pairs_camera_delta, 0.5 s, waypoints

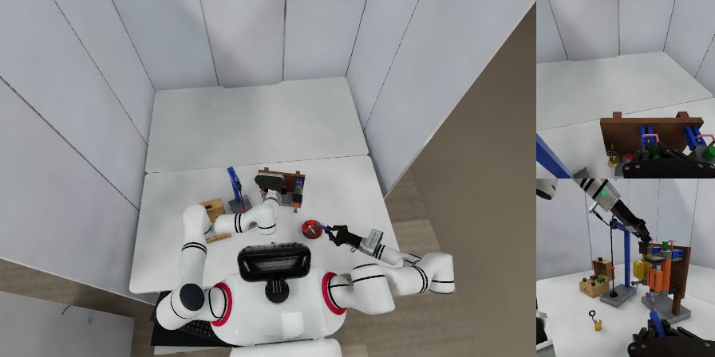R 248 212 1209, -82 -30 49, 52 -75 42, 12. L 36 25 1192, 12 -32 94, 99 11 -9, 13. Camera 1326, -2 -50 -87

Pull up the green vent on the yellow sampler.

R: position x=+0 y=+0 z=+0 grip=-12 | L: position x=+0 y=-5 z=-9 grip=-7
